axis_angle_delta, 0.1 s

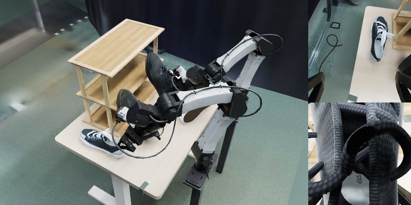R 293 -11 175, 87 9 -48, 6 -99 -9, 70. L 258 414 253, 68 12 -72, 18 -98 1, 98. Camera -190 950 1048, 38 -63 -67, -85 -52 0

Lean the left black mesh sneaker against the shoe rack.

right position: 0.2 1.4 -2.6; rotation: -0.80 -0.54 -0.27 6.1; gripper: 2.9
left position: 0.0 0.0 0.0; rotation: -0.68 0.61 -0.40 0.1
